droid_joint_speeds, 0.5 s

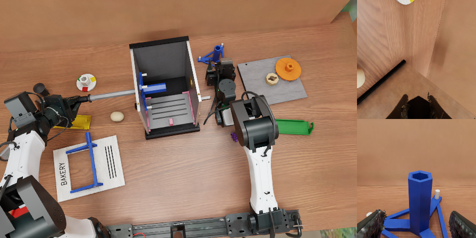R joints 6 145 69 71 8 2, 593 -204 61, 100 -3 -7, -3 -100 -1, 54. L joints 22 98 62 -13 42 -76, 432 300 157, 69 -44 -57, 65 6 75, 18. Camera 54 -9 947, 34 -2 -94, -9 -100 -1

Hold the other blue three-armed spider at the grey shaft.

[-0.02, 0.10, 0.25, -0.14, -0.02, 0.00, 0.41, 0.00, 0.00, 0.00, 0.00, 0.00, 0.00, 0.88]
